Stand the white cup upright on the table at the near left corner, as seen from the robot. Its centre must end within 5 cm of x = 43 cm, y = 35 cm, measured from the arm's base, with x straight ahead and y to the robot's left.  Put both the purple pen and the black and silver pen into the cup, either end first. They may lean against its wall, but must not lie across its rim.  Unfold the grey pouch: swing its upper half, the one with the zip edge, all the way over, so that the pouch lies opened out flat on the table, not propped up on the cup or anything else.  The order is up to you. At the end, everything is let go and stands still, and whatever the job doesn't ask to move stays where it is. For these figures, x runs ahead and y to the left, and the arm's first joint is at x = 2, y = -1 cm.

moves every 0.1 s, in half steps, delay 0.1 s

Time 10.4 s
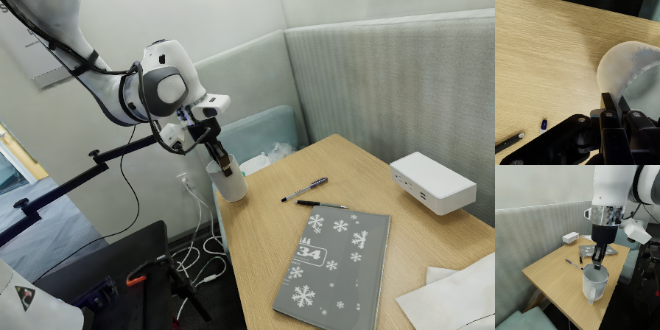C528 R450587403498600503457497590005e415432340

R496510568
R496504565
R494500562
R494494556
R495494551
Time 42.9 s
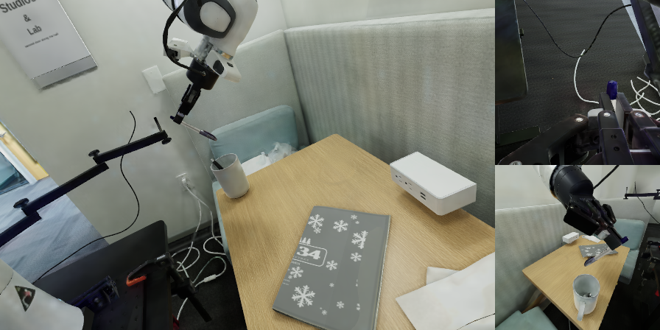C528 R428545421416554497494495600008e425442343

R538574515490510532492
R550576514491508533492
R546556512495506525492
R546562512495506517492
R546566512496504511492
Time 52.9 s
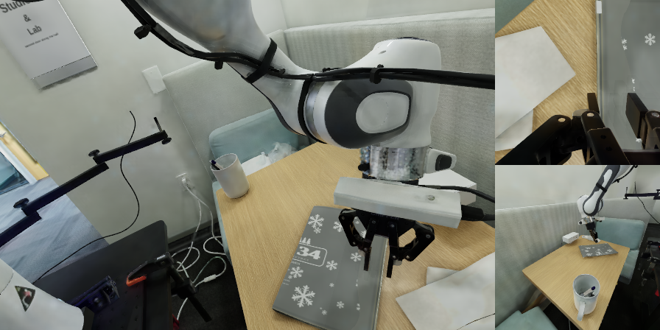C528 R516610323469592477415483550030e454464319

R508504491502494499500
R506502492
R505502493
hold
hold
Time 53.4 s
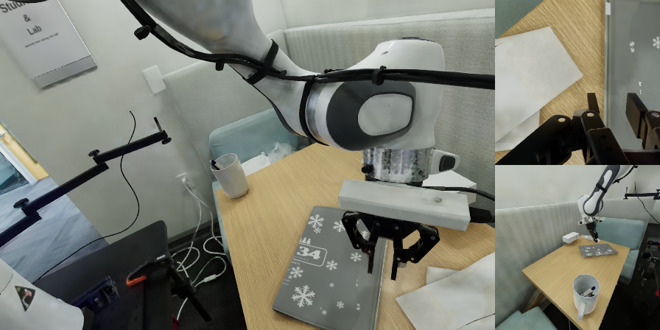C528 R517611322470592477413483547030e454465319

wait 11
R500506503
R499512506500502500500
R498514507
R498518507
R498518507
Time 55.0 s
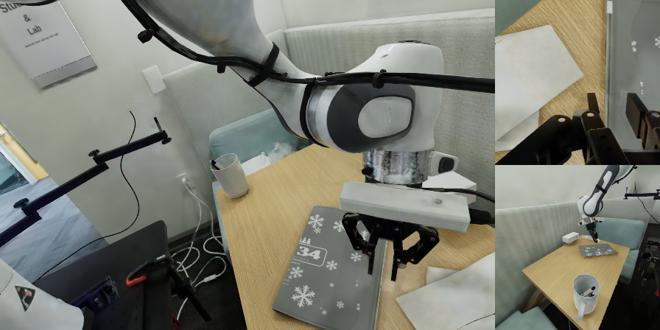C528 R517612322470592476413483547030e454465319

R498518507
R498516504
R498514504
R498512504
R501512504
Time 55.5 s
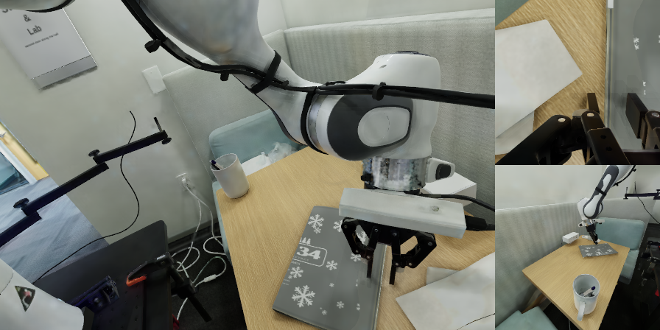C528 R516615323469592476413483546030e455467320

R501514504
R501514504
R501516504
R501514504
R501518504
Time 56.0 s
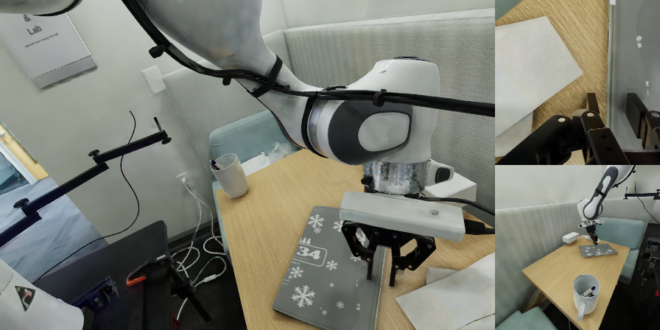C528 R516616323469592476413483546030e455468320

R501522504
R501526504
R501530504
R500500500500500500500
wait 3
R500504500
R500506500
R500506500500500500470
R500506500500500500470
R500506500500500500473
R500504500500500500484
R499506498500500500494
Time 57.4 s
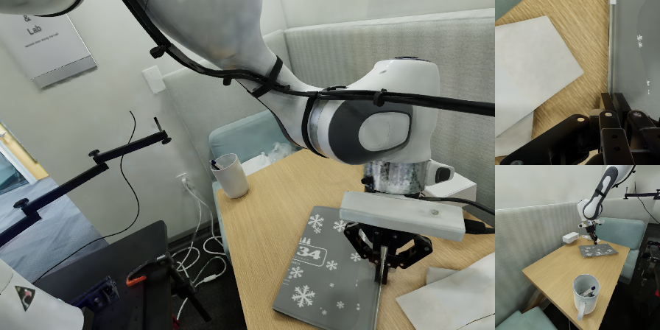C528 R516617323470592476413483546006e455468320

R499506498500500500495
R499504498
R499504498
R499504498
R499504498
R499504498
R499504498
R499504498
R499504498
R499504498
R499504498
R499504498
R499504498
R499504498
R499504498
R494476502493504485496
R488446504486506470496
R482420510479504458496
R468394511475504453496
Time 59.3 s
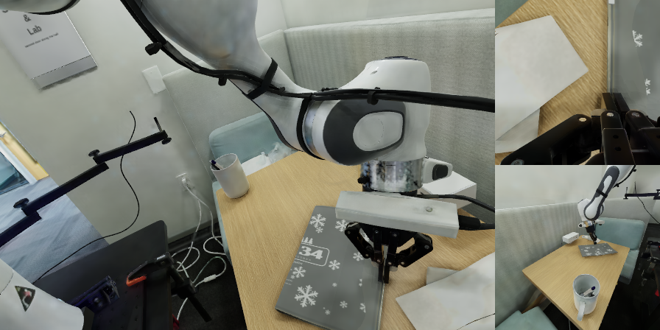C528 R518616323476593473412491548004e453466322

R455380514474502452496
R446376513474504452496
R435384512476504452496
R429392514476504452496
R422402515479504452496
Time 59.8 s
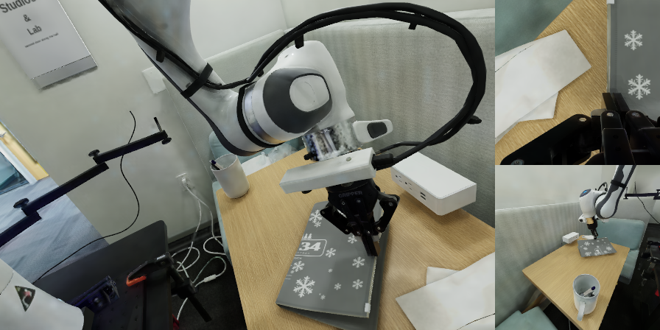C528 R516600326506590456415528545004e440451335

R419408517479504452496
R417414521480504454496
R417420521480504454496
R416424520479506452496
R417426516476506452496
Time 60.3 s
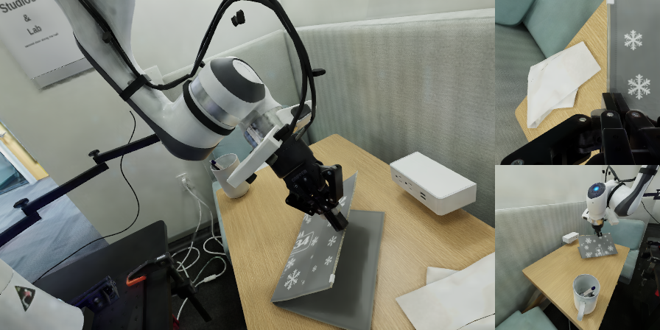C528 R507587332533575443428559537004e422442348

R417432516476506452496
R420436516476504452496
R423440514476504452496
R429446511475502451496
R435454509475502451496
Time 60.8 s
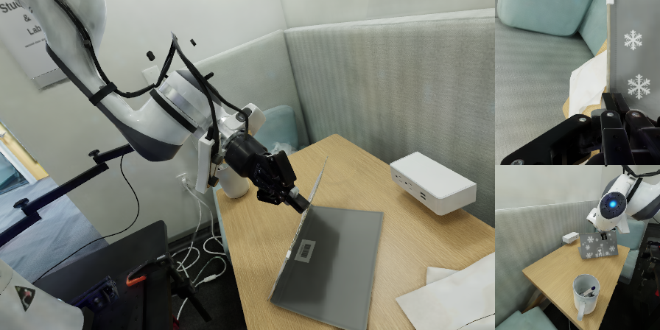C528 R494577338552552432451583526004e406441357

R438464509474502449496
R454476501481502464496
R457484501482502466496
R462486500483506467496
R461486503483506467496
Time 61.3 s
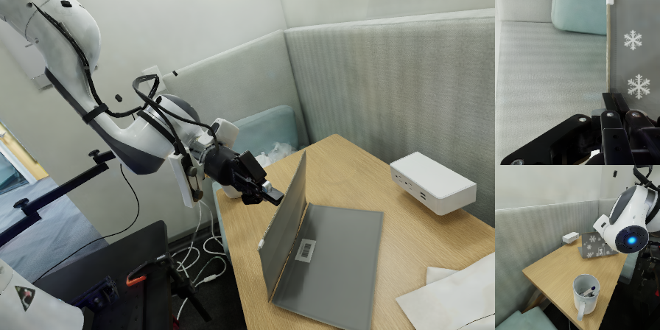C528 R486573342564528428473595514004e396447366

R468488502488506476496
R470490501488506479496
R472490497489506480496
R472490497489506480496
R467490498489506480496
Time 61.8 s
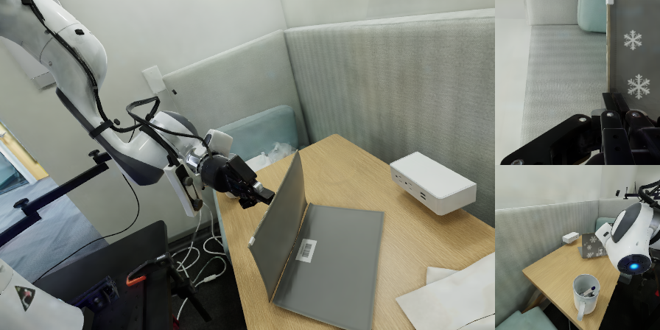C528 R482572344567514427487599507004e391454373

R466490499489506480496
R466490499489506480496
R472490497493506485496
R478490495496506488496
R482488491496508493496
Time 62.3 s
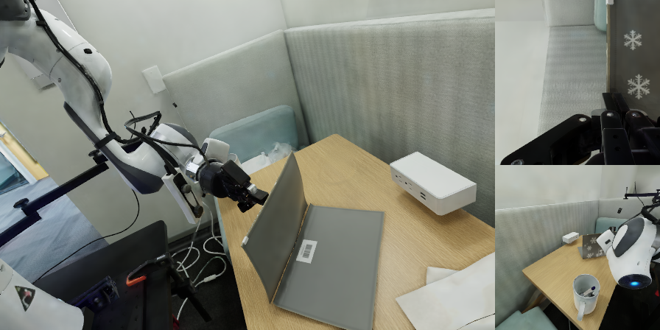C528 R479573346568504427496600502004e388460376

R483484488499508496496
R483484488499508496496
R481484487500508497496
R484488490500506497496
R486490493
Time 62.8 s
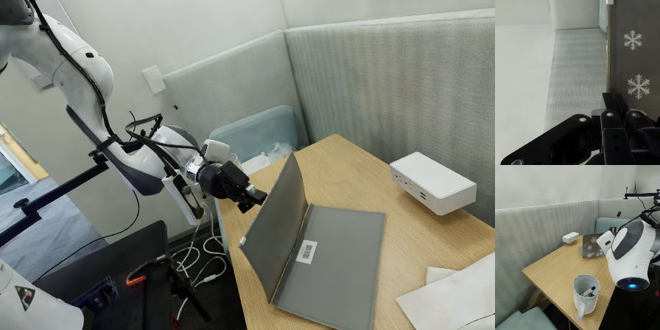C528 R479572345566502425498600501004e387462377

R490492498
R493494498
R496496498
R497498497
R498500494
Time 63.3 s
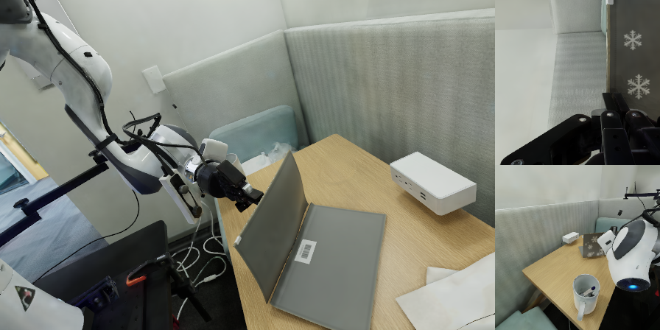C528 R477571345565501424499600501004e387461377

R498500494
R499502496
hold
hold
R504502502
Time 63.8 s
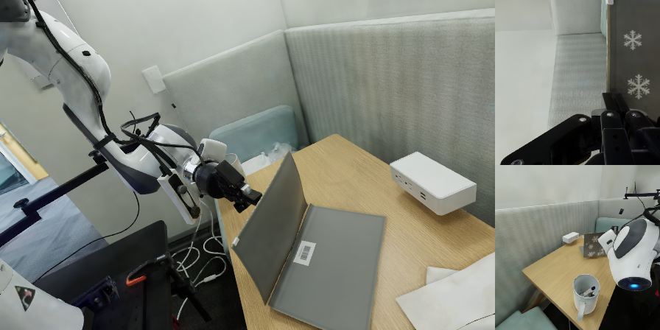C528 R477571344565501424499600501004e387460376

R504502502
R504502502
R504502502
R504502502
R504502502
R504502502
R504502502
R504502502
R494502508
R483502514
R463502525501500502540
R446500531500500500540
R435504535501502504540
R433508534502502509540
R456522518509502521540
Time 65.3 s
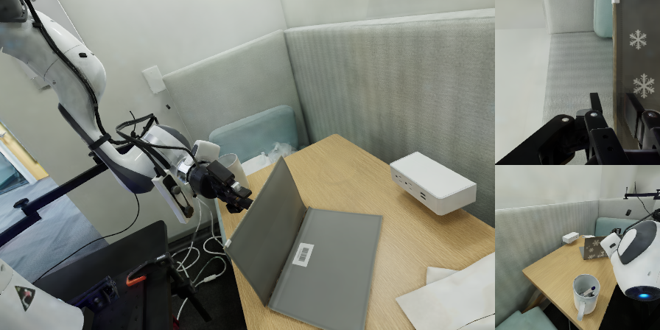C528 R471573348566505425496600504030e386459376

R482532500514502533535
R488538492520504543525
R484538490522504549516
R476534496523502551506
R468532505525500552500
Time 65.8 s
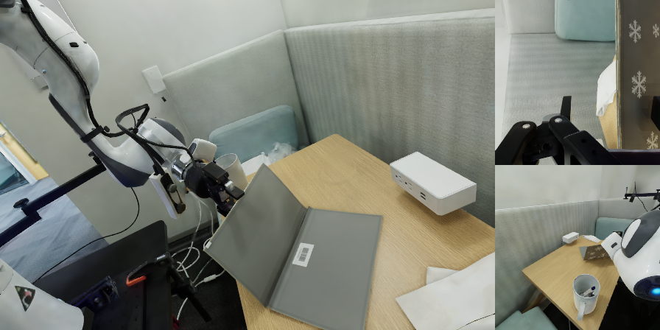C528 R467581351562526426477596515070e389453372

R462536510523496553500
R458542511523496553500
R456552510522496552500
R455560511523496551500
R454568510523496551500
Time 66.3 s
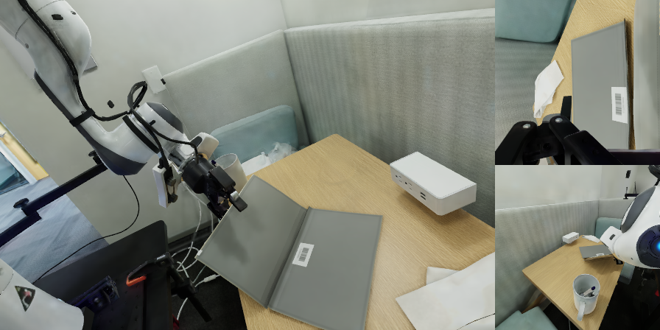C528 R462590354550556434450581531070e397443363

R452572508522498552500
R463552502513498538500
R467550501512500534500
R468548502512498534500
R468550502512498534500
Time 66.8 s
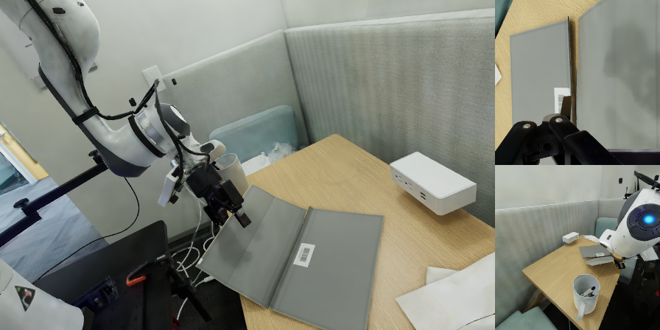C528 R457601357534575444432561541070e405442359

R476540496507498525500
R481538495505498522500
R479538496504498520500
R477538498504498520500
R481538495502498519500
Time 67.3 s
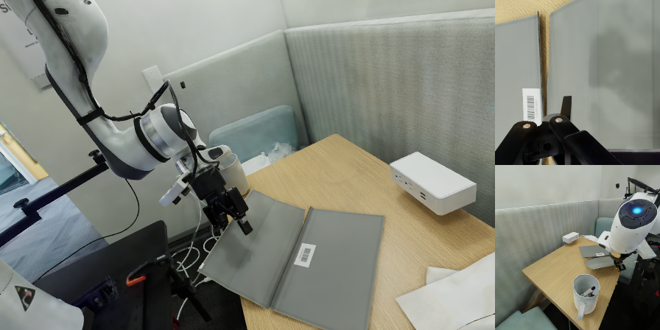C528 R454606358524583450425548544070e411443357

R482538494502498519500
R483538495504498517500
R485538497504498517500
R486534496501498514500
R488528494499498511500
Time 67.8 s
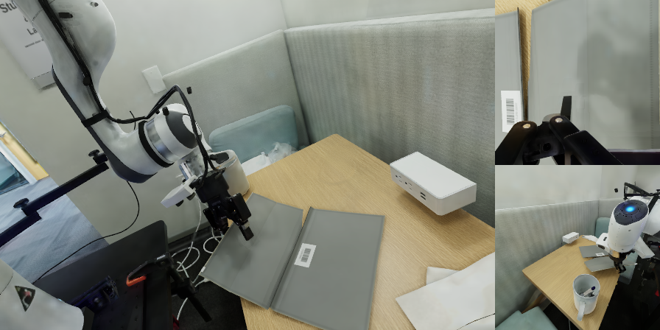C528 R453609359517587454421540546070e414444356

R489524496498498507500
R490522498497498505500
R490520498497498505500
R492520496497498505500
R495518497
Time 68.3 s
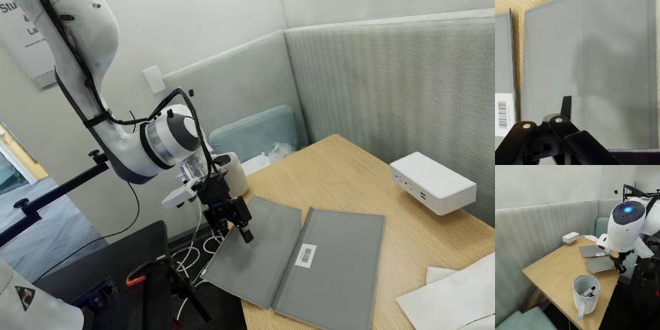C528 R452611358514588454420538547070e416445356

R499514498
R501508502
hold
hold
R500496503
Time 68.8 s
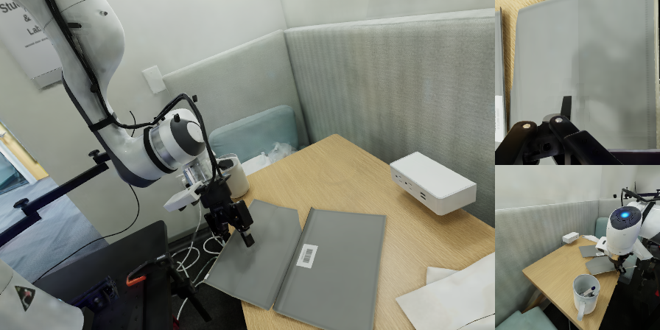C528 R451613358513587453419537546070e416447357

R498496501
R497496500
R499496498
R499496498
R500496497
R500496497
R500496497
R500496497
R500496497
R500496497
R500496497
R500496497
R500496497
R499496498
R481494508506500511500
R463494518513500523500
R462458520517498530500
R473422517522498534500
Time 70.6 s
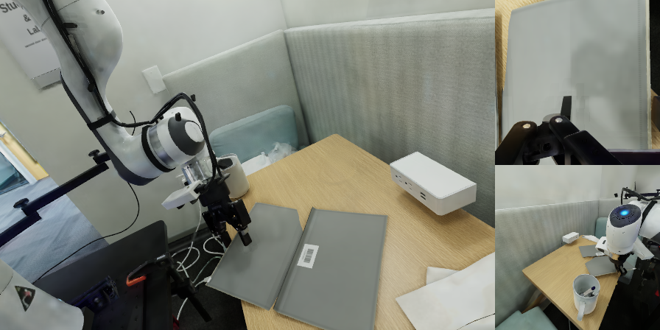C528 R449612359509589455417532546070e417445355

R502390512526498528500
R524368504526498523500
R537360501527496517500
R540360498526496513500
R540364501526496513500
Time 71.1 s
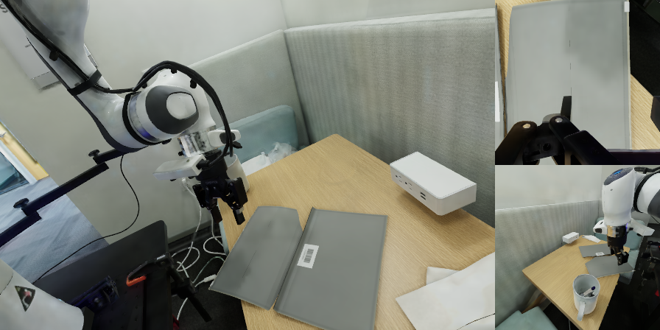C528 R451595363495595469414511550070e416432337

R540366501526496513500
R527406498519496508500
R515444496511496504500
R502480496504496502500
R496498498
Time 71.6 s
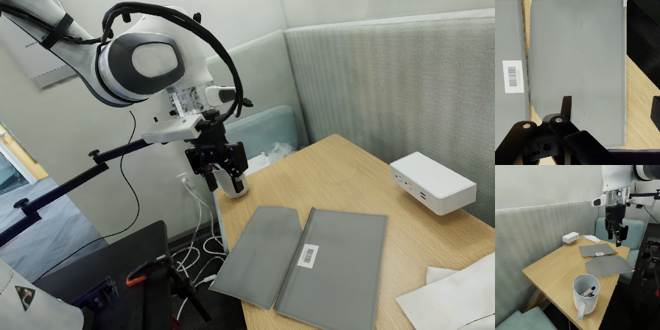C528 R458575363490598482413501550070e407422322

R497504500
hold
R506502501
R506502501
R506502501
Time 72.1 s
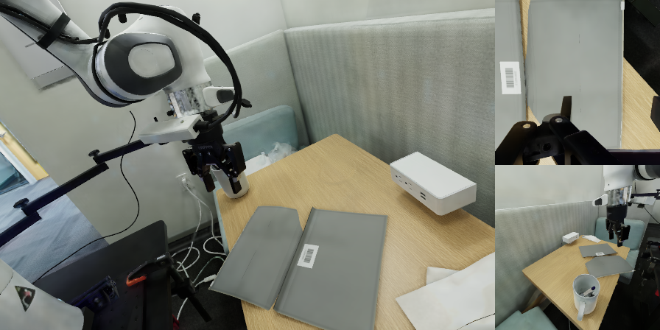C528 R457575363490598482413500549070e406422322

R504502502
R503502503
R504502505
R503502503
R503502503
R503502503
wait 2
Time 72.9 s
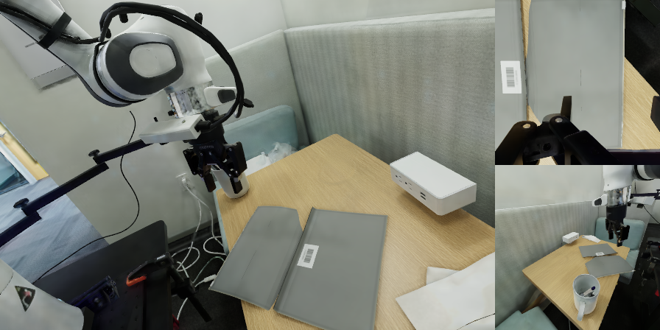C528 R457575363489598482413500549070e407422322

hold
hold
hold
hold
hold
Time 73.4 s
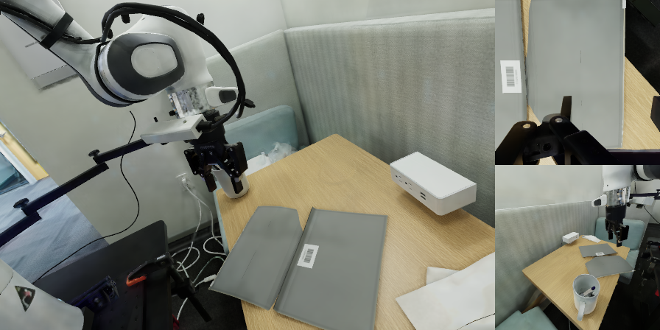C528 R457576363489598482413500549070e407422322

hold
hold
hold
hold
hold
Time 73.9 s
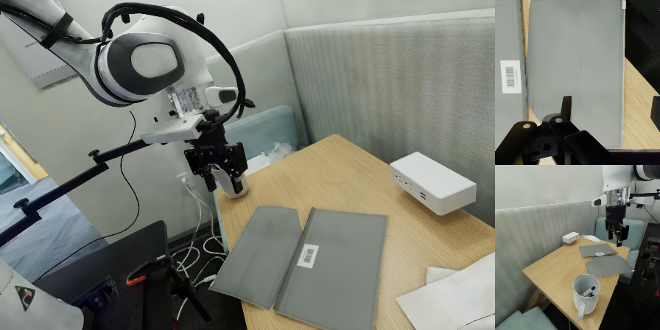C528 R457576363489598482413500549070e407422322

hold
hold
hold
hold
hold
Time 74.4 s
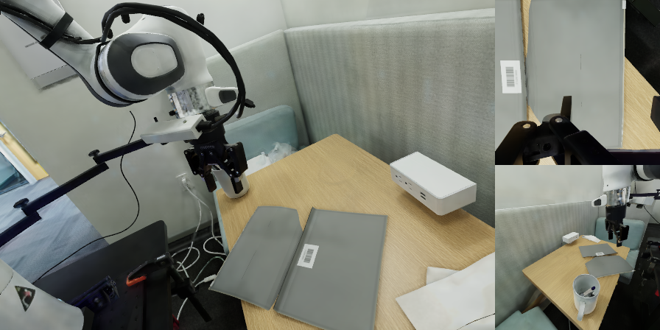C528 R457576363489598482413500549070e407422322

done
